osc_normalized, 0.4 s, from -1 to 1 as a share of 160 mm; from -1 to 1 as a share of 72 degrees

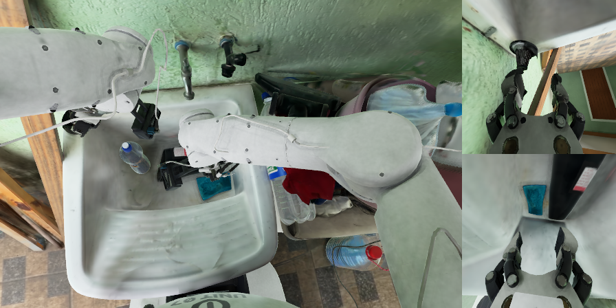R 392 -23 198, 1 -7 -100, 97 25 0, 69. L 456 238 411, 10 51 -85, -96 29 6, 52. Camera 186 3 984, 29 -10 -95, -8 -99 8

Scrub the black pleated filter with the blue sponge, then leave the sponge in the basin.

[-0.003, 0.006, 0.021, 0.000, 0.000, 0.000, -0.14, -0.006, -0.003, 0.004, 0.002, 0.000, -0.002, 0.12]
